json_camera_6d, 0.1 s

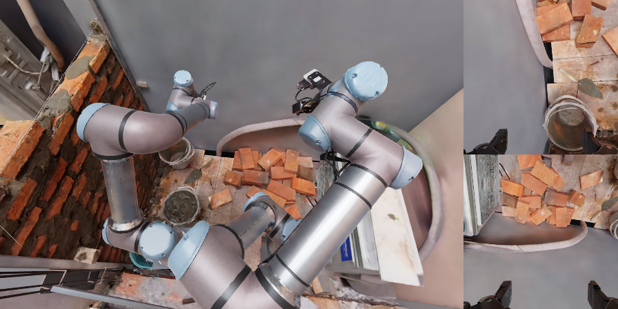R 269 -147 733, 1 -1 100, -100 4 1, 88. L -226 -253 1227, -5 24 97, -23 94 -25, 88. Camera 1615, -1 -49 -87
{"right": {"position": [0.269, -0.147, 0.733], "rotation": [0.041, 0.999, 0.011, -0.999, 0.040, 0.007], "gripper": 0.088}, "left": {"position": [-0.226, -0.253, 1.227], "rotation": [0.973, 0.232, -0.004, -0.226, 0.942, -0.249], "gripper": 0.088}}

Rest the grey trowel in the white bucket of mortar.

{"right": {"position": [0.269, -0.147, 0.733], "rotation": [0.041, 0.999, 0.011, -0.999, 0.040, 0.007], "gripper": 0.088}, "left": {"position": [-0.220, -0.211, 1.344], "rotation": [0.998, -0.018, 0.065, 0.036, 0.958, -0.286], "gripper": 0.088}}
